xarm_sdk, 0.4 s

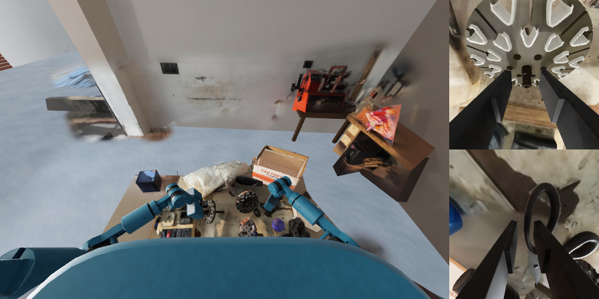R 480 -280 24, 6 7 -100, -78 63 0, 19. L 426 116 86, 8 -40 -92, -98 -19 0, 33. Base. Camera 60 1 936, 72 0 -70, -1 -100 0
right.set_servo_cartesian([480.4, -279.9, 24.1, -179.8, 5.3, -128.7])
right.set_gripper_position(223)
left.set_servo_cartesian([426.2, 115.8, 86.1, 179.9, -23.7, -79.1])
left.set_gripper_position(387)
base.move(0.0, 0.0, 0.0)

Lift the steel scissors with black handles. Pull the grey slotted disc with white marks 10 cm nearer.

right.set_servo_cartesian([480.7, -277.8, 20.7, -179.8, 5.4, -128.3])
right.set_gripper_position(217)
left.set_servo_cartesian([426.5, 114.2, 82.3, 179.9, -23.7, -79.1])
left.set_gripper_position(374)
base.move(-0.1, 0.1, 0.0)
